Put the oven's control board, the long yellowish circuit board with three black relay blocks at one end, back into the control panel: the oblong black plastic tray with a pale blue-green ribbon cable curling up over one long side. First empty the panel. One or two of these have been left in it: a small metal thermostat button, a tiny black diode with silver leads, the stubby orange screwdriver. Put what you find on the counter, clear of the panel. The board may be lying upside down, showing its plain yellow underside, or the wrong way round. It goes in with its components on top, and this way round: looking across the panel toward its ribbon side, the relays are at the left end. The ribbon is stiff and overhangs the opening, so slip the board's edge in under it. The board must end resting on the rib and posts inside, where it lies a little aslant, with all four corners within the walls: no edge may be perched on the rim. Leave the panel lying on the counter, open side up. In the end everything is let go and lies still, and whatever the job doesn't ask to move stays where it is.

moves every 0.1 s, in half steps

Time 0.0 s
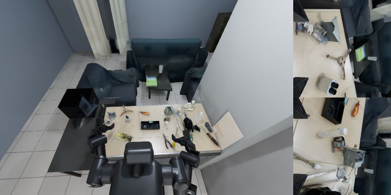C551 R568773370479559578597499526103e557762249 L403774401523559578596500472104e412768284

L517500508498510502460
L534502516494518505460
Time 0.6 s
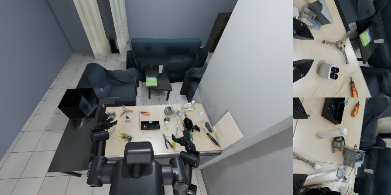C551 R568773370479559578597499526103e557762249 L416775406534566567587504451036e402764292

L562500515493530513482
L548498513495522509493
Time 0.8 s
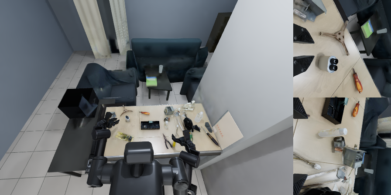C551 R568773370479559578597499526103e557762249 L422775407538569562582506443025e399762296

L544496513495520511500
L562500511492528515500
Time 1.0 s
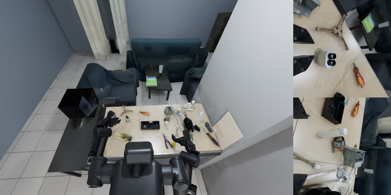C551 R568773370479559578597499526103e557762249 L428776408540572557577507436024e397760300

L545498509495520513500
L543496509495520513500
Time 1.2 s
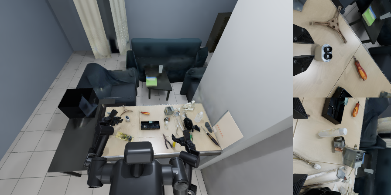C551 R568773370479559578597499526103e557762249 L432776409541575552571509431024e395757305

L561502507492528515500
L543496507495520513500
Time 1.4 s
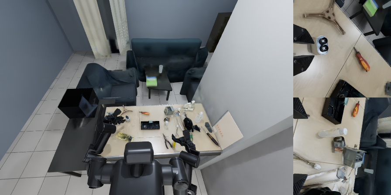C551 R568773370479559578597499526103e557762249 L438776409542578546564510424024e393754310

L543496507496520515500
L559502504492528517500e510470557
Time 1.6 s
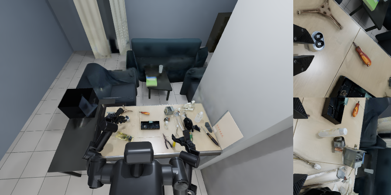C551 R568773370479559578597499526103e557762249 L443777409541582540557511419024e393751314

L541498506495520511500e514484539
L543498505495518513500
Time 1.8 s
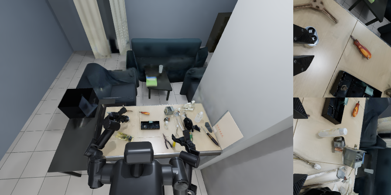C551 R568773370479559578597499526103e557762249 L447777409541584536551512415024e395749319

L558504500490526519500
L568500498490532521500
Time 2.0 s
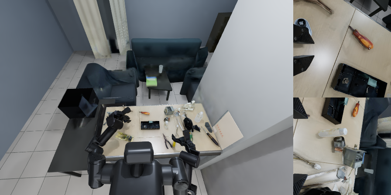C551 R568773370479559578597499526103e557762249 L454779408538588527541511409024e396745325

L565498503492532521500
L562500499490530521500
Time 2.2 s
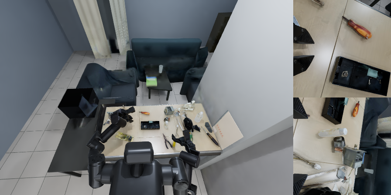C551 R568773370479559578597499526103e557762249 L459779408535591522532510406024e398742329

L560502497490530521500
L558502498490530521500
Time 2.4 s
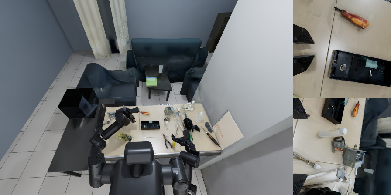C551 R568773370479559578597499526103e557762249 L465780407530594514521508403024e402738335

L558504496488530521500e545436559
L556504494489530523500e549432557
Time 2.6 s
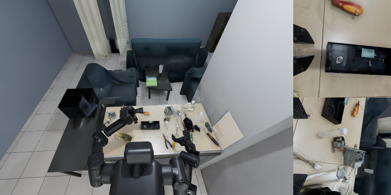C551 R568773370479559578597499526103e557762249 L472782405522597503507502400024e408731341

L546498501492530523500
L530496501495518513500
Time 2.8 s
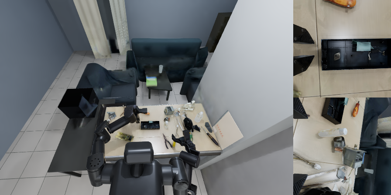C551 R568773370479559578597499526103e557762249 L476782405516599499497500400024e413726345

L526500497493514513500
L527506491492518515500e539452526
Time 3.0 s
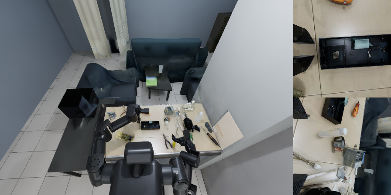C551 R568773370479559578597499526103e557762249 L477783404512599496494497400024e416725347

L533504490493518513500e539450526
L513494507499510510500
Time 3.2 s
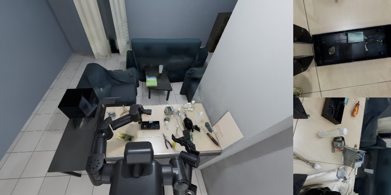C551 R568773370479559578597499526103e557762249 L482784403507599492487493401024e420719349

L512498503497508506500
L514504496495510507500
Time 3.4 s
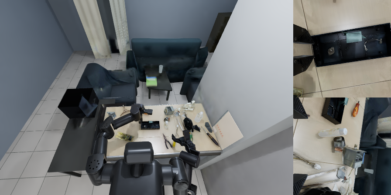C551 R568773370479559578597499526103e557762249 L483784403504599491484491402024e422718350

L513504494497510508500e523468511
L513502494497508506500e521464512
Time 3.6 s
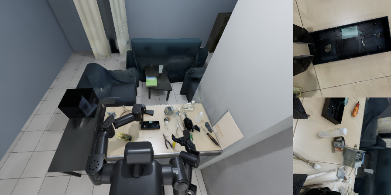C551 R568773370479559578597499526103e557762249 L484785401502599488481489403024e425715351

L508496503499508508500
L510500501497508506500
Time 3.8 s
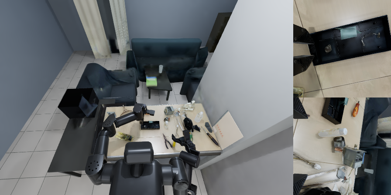C551 R568773370479559578597499526103e557762249 L485785402499599487478487403024e427713352

L512502497497506506500
L506500499e513482505
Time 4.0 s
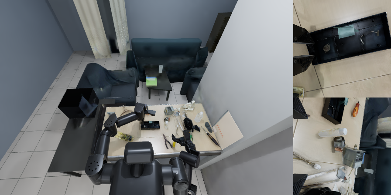C551 R568773370479559578597499526103e557762249 L486785401497599486477486404024e429712352

Le502484504
L497496506
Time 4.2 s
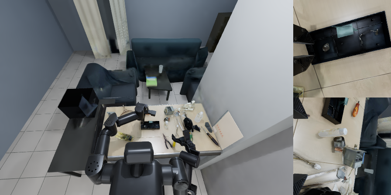C551 R568773370479559578597499526103e557762249 L486785401496599486477486404024e430711352

hold
hold
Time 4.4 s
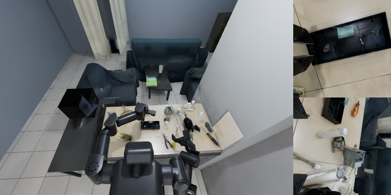C551 R568773370479559578597499526103e557762249 L486785402496599487477486404024e430711352

hold
hold
L502500498500492500500
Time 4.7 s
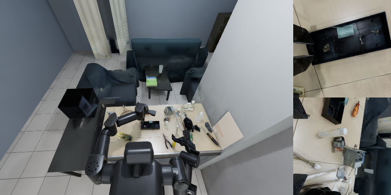C551 R568773370479559578597499526103e557762249 L486785402496599486478486403024e430711352

L504498498502484500500
L514506496502484498500
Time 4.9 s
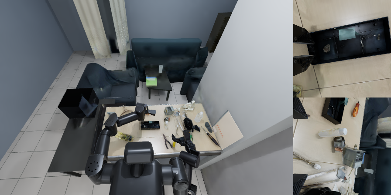C551 R568773370479559578597499526103e557762249 L486785402497599487485487402024e431711352

L521514494502484498500
L519530492502490500500e518506498
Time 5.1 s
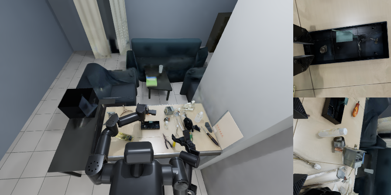C551 R568773370479559578597499526103e557762249 L488787401499599488490488401024e432712352

L517540490e516508496
L505540493
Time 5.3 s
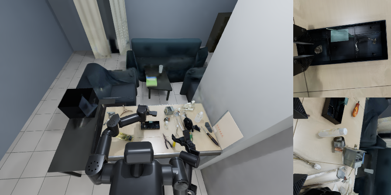C551 R568773370479559578597499526103e557762249 L490790401499599488490488401024e434712352

L501542492
L499538492
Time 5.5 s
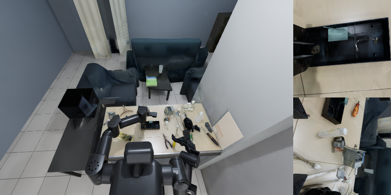C551 R568773370479559578597499526103e557762249 L490795400499599488490488401024e434715351

L499530494
L500524496
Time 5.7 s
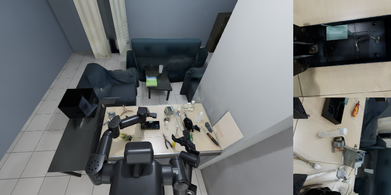C551 R568773370479559578597499526103e557762249 L490797400498599488490488401024e435716351

L500524496
L500514496500500500482
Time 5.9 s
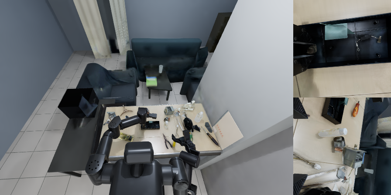C551 R568773370479559578597499526103e557762249 L490799399498599488490488401024e435717350

L502506498498500500482
L502502498498500500488
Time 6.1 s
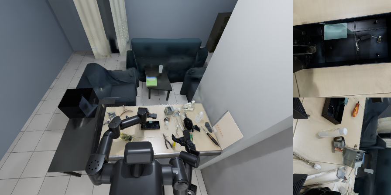C551 R568773370479559578597499526103e557762249 L490799399498599488490488401015e435717350

L500502498500500500492
L500502498500500500492
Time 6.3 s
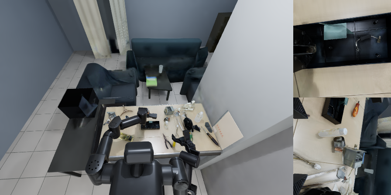C551 R568773370479559578597499526103e557762249 L490799399498599488490488401015e435717350

L500502498500500500492
L498494498
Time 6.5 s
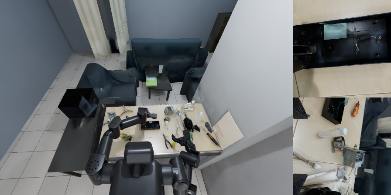C551 R568773370479559578597499526103e557762249 L490799399498599488490488401015e435717350

L498486498
L500466500
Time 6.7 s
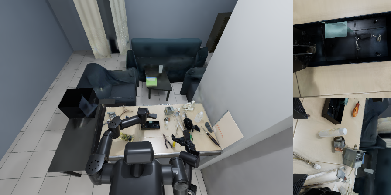C551 R568773370479559578597499526103e557762249 L490798398498599487491487401015e435717350

L500450504
L501436506
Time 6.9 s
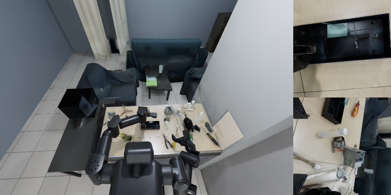C551 R568773370479559578597499526103e557762249 L490793398498599487491487401015e434714351

L499430506
L501420506
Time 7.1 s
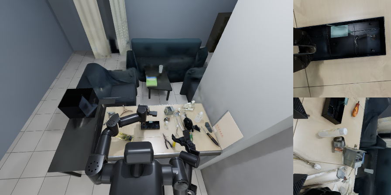C551 R568773370479559578597499526103e557762249 L490786398498599487491487401015e433710352

L501414506
L501444506
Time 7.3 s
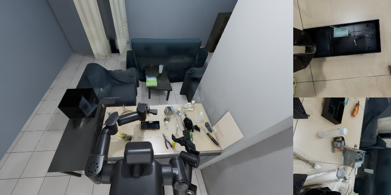C551 R568773370479559578597499526103e557762249 L490779399498599487491487401015e432707353

L499478506
L498496502
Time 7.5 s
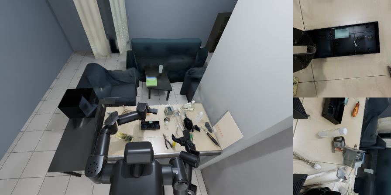C551 R568773370479559578597499526103e557762249 L490777399498599488490488401014e432706353

hold
L500496500
L500496500
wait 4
L498500502502510500490
L494500503504520500490
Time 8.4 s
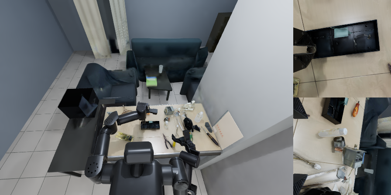C551 R568773370479559578597499526103e557762249 L490777399498599488485488402014e430705353

L489502505506528499490
L485504508506534499490
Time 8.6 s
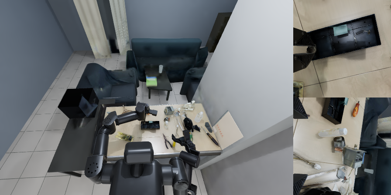C551 R568773370479559578597499526103e557762249 L489777399497600491474490404014e427705353

Re519492492 L483504508508536501490e466482502
Re521490490 L483504508508536501490e466480502
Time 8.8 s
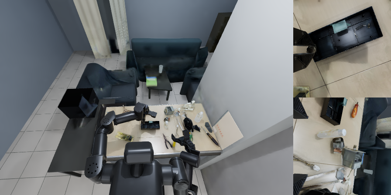C551 R568773371479558579596500526103e558762249 L488778399496600493461492408014e424704353

R508502495 L481500510508538501490
L479502510508536501490
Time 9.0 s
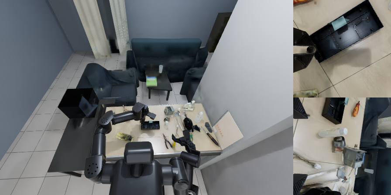C551 R568773370479559578597499526103e559761248 L486778400495600497448495415014e421702353

L479504508506536503490
L481504506506536503490
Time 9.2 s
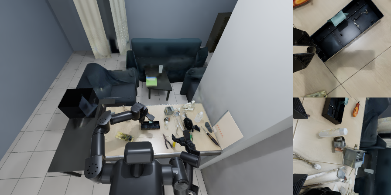C551 R568774370479559578597499526103e559761248 L484778401494600499437496423014e418702353

Re521490492 L483504506506536501490
Re523490491 L481504506506538501490
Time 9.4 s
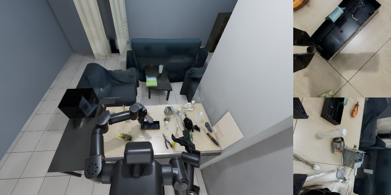C551 R568773371479558578597499526103e561760247 L483779401494600502426497433014e415701353

R504500498 L479504506506536503490
L479504506506536503490
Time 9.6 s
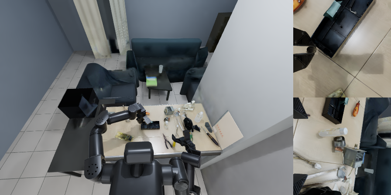C551 R569773370480559578597499526103e562760247 L481779401493600505418498443014e413700353

R487490511500490498460 L480504504506536503490
R476482523499482494460 L478504504507536505490
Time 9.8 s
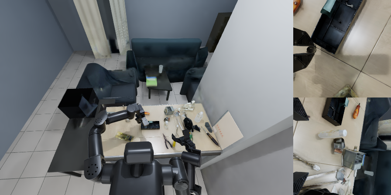C551 R567772371477559577595498530089e565759249 L479779402493599509411497455014e411700352

R468474536499474488460e590480550 L478504504505538506490
R458470543496466484460e604470567 L478504504504536504490
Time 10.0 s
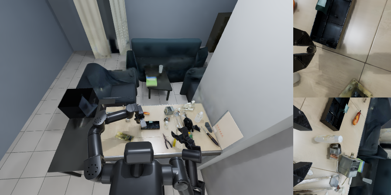C551 R563770375471561574591495540060e574757254 L477780402493599511405496469014e410699352

R461468545496466480460 L474506505504534504490
R457468545498466480465 L474506503505536506490
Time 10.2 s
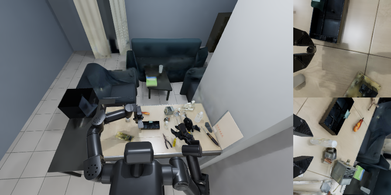C551 R559767379467565569585489551035e583754262 L475781402493599514402495482014e408698352

R453474544496466480479 L476506505505536506490
R454480541496468480491 L476504503503536506490
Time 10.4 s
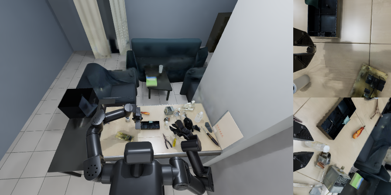C551 R555765383464568564578484561022e591749271 L472781402493598516400493496014e408697352

R454482539496468478500 L474506501503536508490
R454486539493468477500 L474506503503536508490
